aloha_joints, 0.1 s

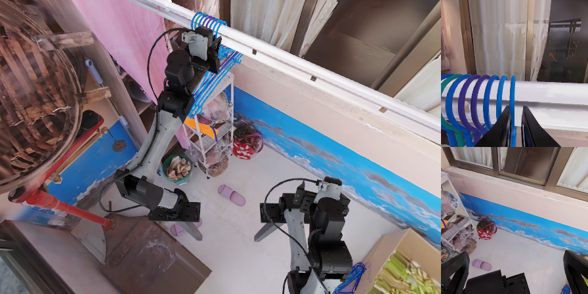R joints 0 5 66 -91 16 3, 25 -277 1312, 84 -28 -47, -27 -96 9, 98. L joints -21 79 89 -2 6 -1, 402 50 1559, 87 -47 14, -47 -88 1, 14. Camera -199 15 2034, 45 3 -89, 2 -100 -2
[-0.375, 1.385, 1.559, -0.032, 0.112, -0.025, 0.14, 0.000, 0.080, 1.154, -1.588, 0.285, 0.051, 1.00]

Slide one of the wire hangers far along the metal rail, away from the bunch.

[-0.380, 1.388, 1.560, -0.020, 0.106, -0.018, 0.14, 0.000, 0.080, 1.154, -1.588, 0.285, 0.051, 1.00]
